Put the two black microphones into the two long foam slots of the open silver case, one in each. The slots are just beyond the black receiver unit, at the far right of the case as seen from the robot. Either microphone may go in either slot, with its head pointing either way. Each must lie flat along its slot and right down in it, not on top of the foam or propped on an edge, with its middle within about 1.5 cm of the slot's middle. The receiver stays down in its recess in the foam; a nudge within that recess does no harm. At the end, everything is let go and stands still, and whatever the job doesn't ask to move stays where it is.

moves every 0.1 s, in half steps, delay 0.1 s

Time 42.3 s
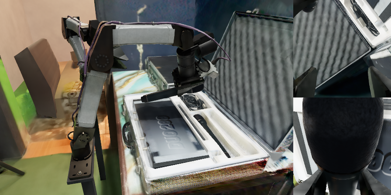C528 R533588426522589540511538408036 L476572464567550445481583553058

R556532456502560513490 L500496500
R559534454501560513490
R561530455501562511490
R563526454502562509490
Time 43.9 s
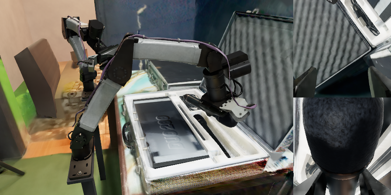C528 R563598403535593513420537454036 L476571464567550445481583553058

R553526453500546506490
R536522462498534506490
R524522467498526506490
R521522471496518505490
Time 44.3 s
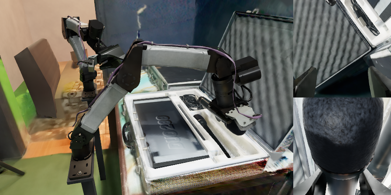C528 R570601398536593509412537470036 L476571464567550445481583553058

R524520474496516505490
R525522472495514505490
R518522472496512505490
R514522473496512505490
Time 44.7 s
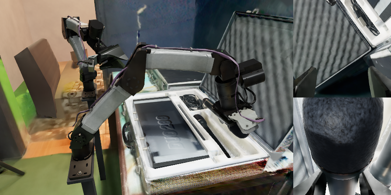C528 R573602397536593508411537473036 L476571464567550445481583553058

R516520473496512505490
R515520475495510503490
R512516479495510503490
R508514479495508503490
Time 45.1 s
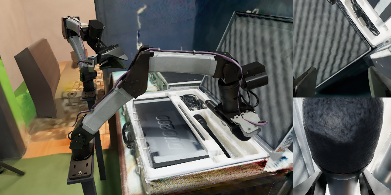C528 R575604396536593507410536474036 L476571464567550445481583553058

R507514481495508503490
R507514481495508503490
R507514481495508503490
R507514481495508503490
R505512483497508503490
R502506486497506503490
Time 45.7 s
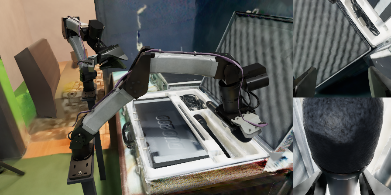C528 R575605395535593506410535476036 L476571464567550445481583553058

R500500492
hold
hold
R497502503
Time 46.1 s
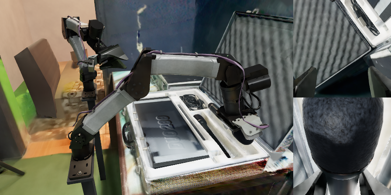C528 R576605393535594504409534478036 L476571464567550445481583553058

R497502503
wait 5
R507508504
R513516504499500502490
R516530502498500506490
R515540500498500508490
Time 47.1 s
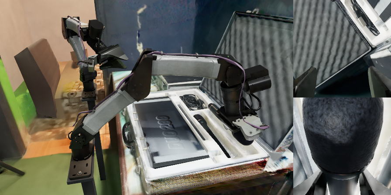C528 R577607393534594504409534478036 L476571464567550445481583553058

R506546500499500510490
R499546502499500512490
R499540502497500510490
R499536502498500508490
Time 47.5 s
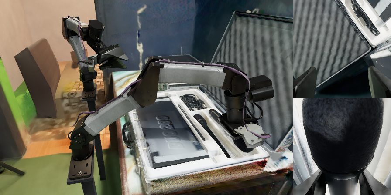C528 R578614393529596503407529478036 L476571464567550445481583553058

R499530502496500507490
R499528504498498506490
R499526504
R496526505
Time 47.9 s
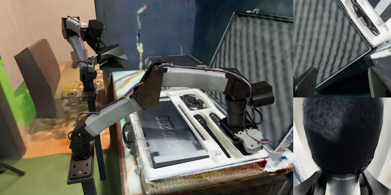C528 R578618393527596503406527478036 L476571464567550445482583552058

R495526505
R495526505498498506490
R493524504498498506514
R493524504498498506506
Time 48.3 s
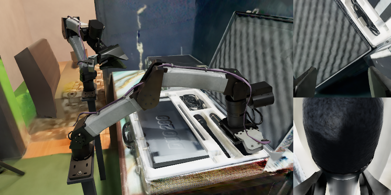C528 R579619393527596503406527478036 L476571464567550445482583552058

R493524504498498506505
R491524504498498508500
R491524504498498508500
R491524504498498508500
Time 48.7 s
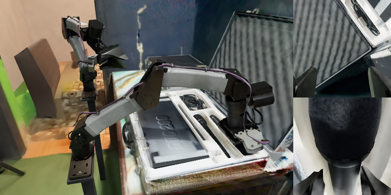C528 R579619393528596503406527478039 L476571464567550445482583552058

R493522504498498506500
R493522504498498506500
R493522504498498506500
R493520502
R491502504
R487484502499498502500
R479454500
R469424499501498498500
R451386496499498496509
R433350493502498492509
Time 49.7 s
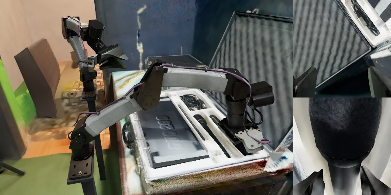C528 R579618393528596502406527478039 L476571464567550445482583552058

R434354492502498494514
R420348488502498492509
R416358482502498492500
R418370481504498493507
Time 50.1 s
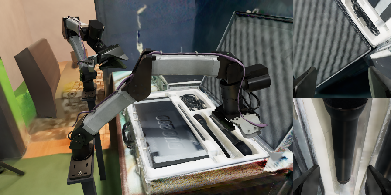C528 R572604393529596502407529478053 L476571464567550445482583552058

R428368482503498488507
R450392479503500488505
R459422482502500492500
R471444485504500495500
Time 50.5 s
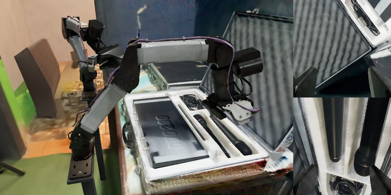C528 R565593392531595502408531477060 L476571464567550445482583552058

R477450487504500495500
R479448488504500493500
R480448488504500493500
R484448489503500490500
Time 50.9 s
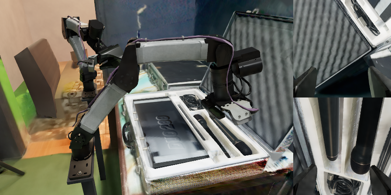C528 R563592391529596502407529477060 L476571464567550445482583552058

R489454495503500490500
R494468500502500492500
R497492503
R501510502
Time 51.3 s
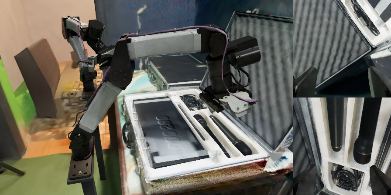C528 R561585390535594503409534477060 L476571464567550445482583552058

R502514501
R506508500
R506508500
R506508500
R504508499
R504508499
R504508499
R504508499
R504508499
R502508501
R502508499
R502508501
R502506501
R502506501
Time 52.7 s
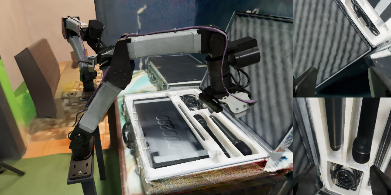C528 R561585390534594504409534477060 L476571464567550445482583552058

hold
hold
hold
hold
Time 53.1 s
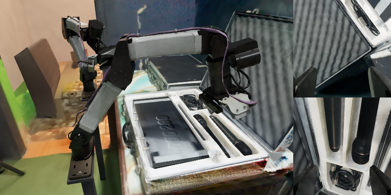C528 R561586390533594504408533477060 L476571464567550445482583552058

hold
hold
hold
hold
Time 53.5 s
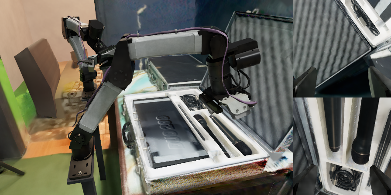C528 R561586390533594504408533477060 L476571464567550445482583552058

hold
hold
hold
hold
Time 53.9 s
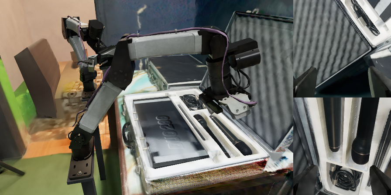C528 R561586390533594504408533477060 L476571464567550445482583552058

hold
hold
hold
hold
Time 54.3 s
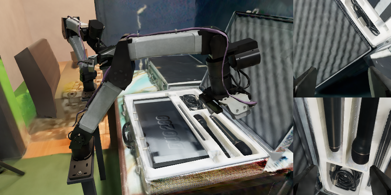C528 R561586390533594504408533477060 L476571464567550445482583552058

done
